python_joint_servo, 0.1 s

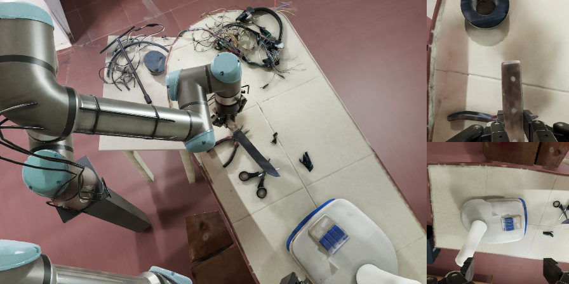R joints 44 -128 111 -95 -70 -42, 372 -333 434, 49 -2 -87, 0 100 -2, 87. L joints 68 -73 114 -133 -95 63, 531 171 70, 1 -10 -100, 100 8 0, 26. Camera 250 -163 1149, 18 27 -95, 83 -55 0
right.servo_j([0.767, -2.230, 1.936, -1.666, -1.222, -0.739])
right.gripper.move(0.087)
left.servo_j([1.186, -1.282, 1.989, -2.316, -1.659, 1.098])
left.gripper.move(0.026)

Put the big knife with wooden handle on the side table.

left.servo_j([1.222, -1.318, 2.043, -2.334, -1.651, 1.150])
left.gripper.move(0.000)
